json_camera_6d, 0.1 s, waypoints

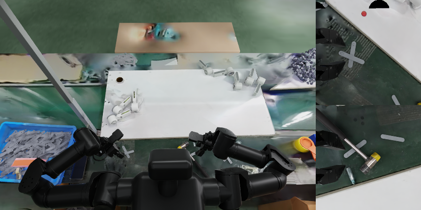R 253 281 1217, -18 47 86, 21 -84 51, 42. L -236 294 1210, 20 36 91, 65 65 -40, 41. Camera 1222, -1 -52 -86
{"right": {"position": [0.253, 0.281, 1.217], "rotation": [-0.960, -0.273, -0.055, 0.209, -0.837, 0.505], "gripper": 0.042}, "left": {"position": [-0.236, 0.294, 1.210], "rotation": [0.736, -0.669, 0.105, 0.648, 0.650, -0.398], "gripper": 0.041}}

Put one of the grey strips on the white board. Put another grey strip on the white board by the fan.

{"right": {"position": [0.250, 0.284, 1.219], "rotation": [-0.992, -0.099, -0.079, 0.044, -0.855, 0.517], "gripper": 0.028}, "left": {"position": [-0.241, 0.297, 1.216], "rotation": [0.809, -0.568, 0.153, 0.573, 0.703, -0.421], "gripper": 0.028}}
